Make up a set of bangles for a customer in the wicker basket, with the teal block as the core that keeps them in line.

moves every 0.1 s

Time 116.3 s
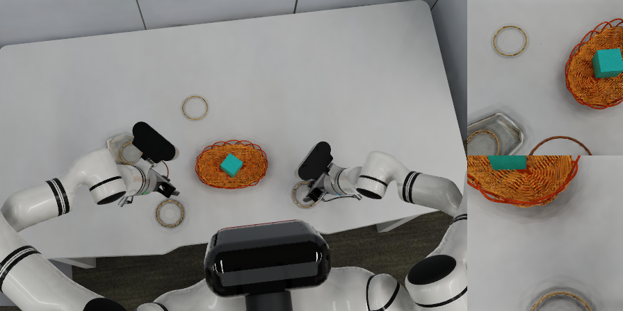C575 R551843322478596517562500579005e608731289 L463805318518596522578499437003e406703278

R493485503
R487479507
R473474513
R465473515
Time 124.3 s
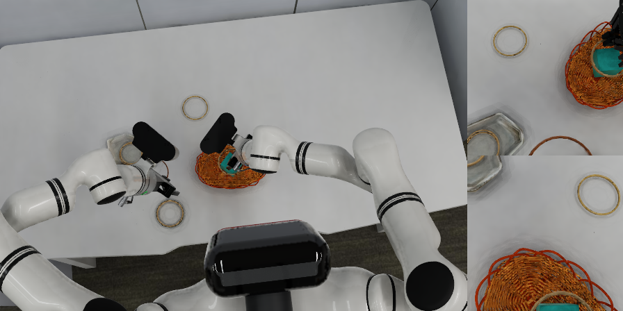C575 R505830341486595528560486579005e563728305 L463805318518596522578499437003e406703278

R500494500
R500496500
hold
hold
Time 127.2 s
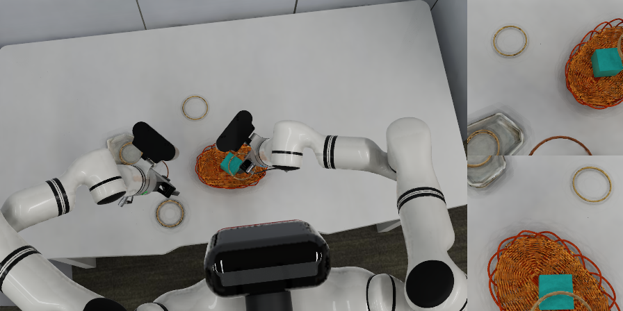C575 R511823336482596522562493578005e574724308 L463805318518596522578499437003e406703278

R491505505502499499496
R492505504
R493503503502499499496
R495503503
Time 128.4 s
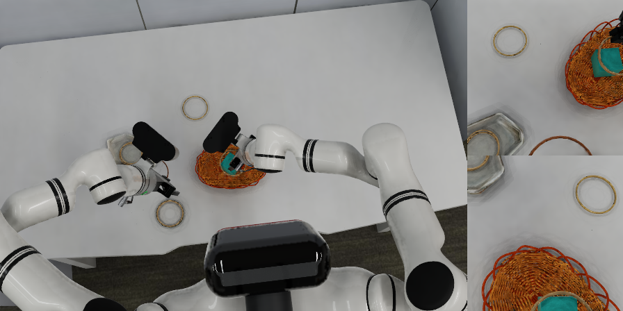C575 R506827340485595527561488579005e566726306 L463805318518596522578499437003e406703278

R498503501
R498503502501500499496
R497503501
R497502501
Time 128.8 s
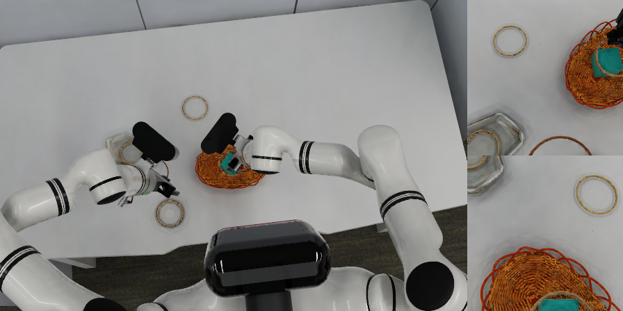C575 R505828340486595527561487578005e564727306 L463805318518596522578499437003e406703278

R498502502
R498502502
R497502500
R498502500501499499496
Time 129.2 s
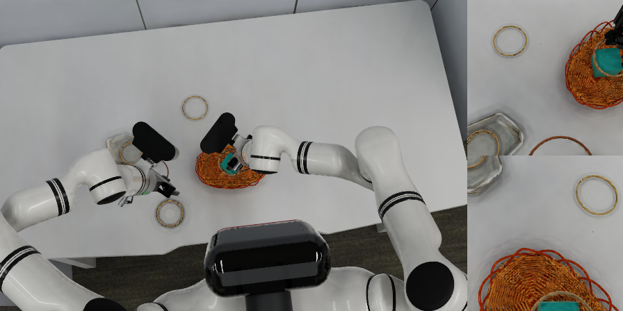C575 R505829341486595528561486578005e563727306 L463805318518596522578499437003e406703278

R498503500
R498503500
R499502501
hold
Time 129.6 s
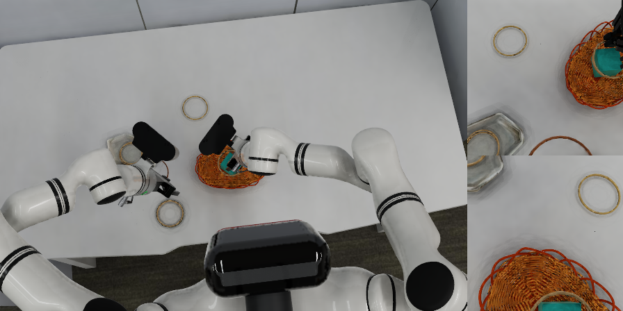C575 R505830341486595528560485579005e562728305 L463805318518596522578499437003e406703278

Re498496502
Re498496502
R499499502
hold
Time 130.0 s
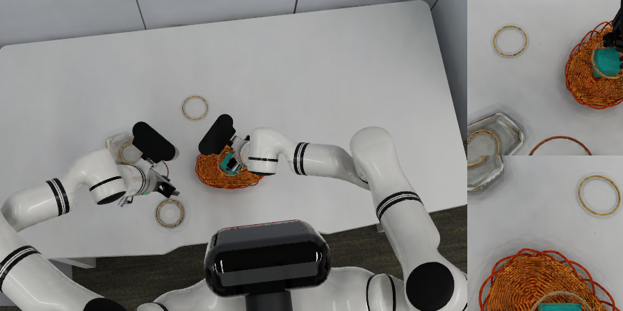C575 R504830341486595528560485579005e562727305 L463805318518596522578499437003e406703278

hold
hold
hold
hold
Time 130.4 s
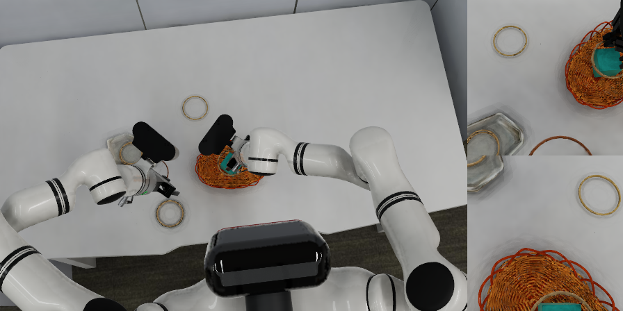C575 R504830341486595528560485579005e562727305 L463805318518596522578499437003e406703278

hold
R500501500
R500502500
R500503499
R500504498
R500504498
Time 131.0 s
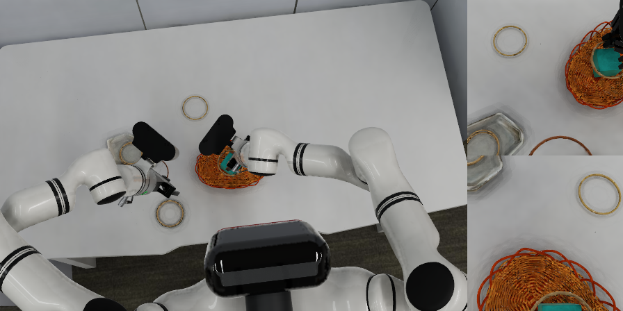C575 R504831341486595528560485579005e561727305 L463805318518596522578499437003e406703278

R500504499
R500503499
R501503500
R501503501
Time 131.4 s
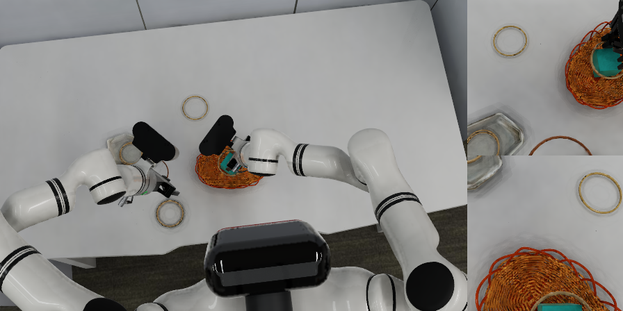C575 R505832341486595528560485579005e561728305 L463805318518596522578499437003e406703278

R501503501
R501503499
R500504499498500501496
R500504499497500502496
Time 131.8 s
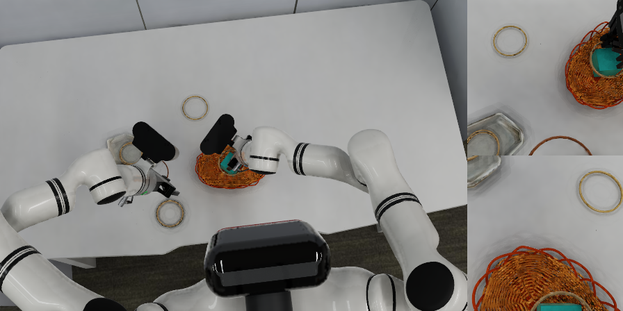C575 R505833341486595528559486579005e561728305 L463805318518596522578499437003e406703278

R500504499497501503496
R501503499498501502496
R501503500497501502496
R500503500497500502496
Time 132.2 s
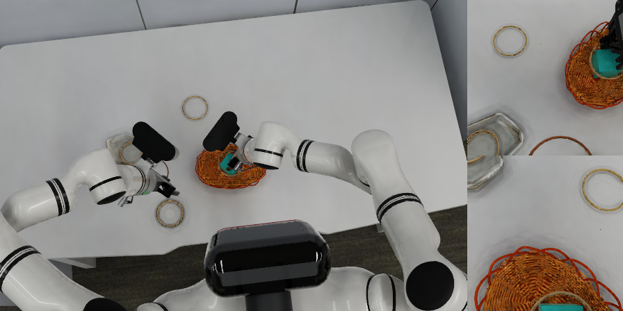C575 R504834341483596524560491579005e562729304 L463805318518596522578499437003e406703278

R501504500497501502496
R501503499497500502496
R501503499497500502496
R501504500497501502496
